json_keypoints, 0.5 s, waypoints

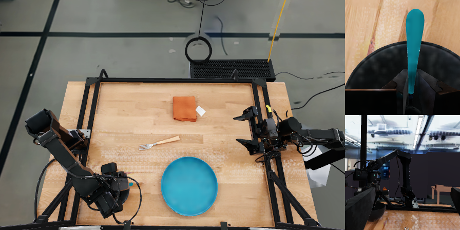R -6 -232 269, -4 94 33, 100 3 3, 80. L -204 235 86, 10 -25 -96, -97 -25 -3, 8. Camera -289 10 1029, 41 1 -91, 1 -100 0
{"right": {"points": [-0.8, -345.0, 229.0, -55.6, -233.5, 267.0, 44.1, -230.2, 270.1]}, "left": {"points": [-216.1, 264.7, 201.5, -218.0, 231.3, 85.4, -190.6, 238.3, 86.4]}}

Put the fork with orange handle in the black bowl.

{"right": {"points": [-1.1, -345.0, 228.9, -56.2, -233.7, 267.0, 43.5, -230.0, 270.0]}, "left": {"points": [-219.2, 275.5, 193.5, -229.8, 227.3, 81.1, -179.8, 240.3, 82.7]}}
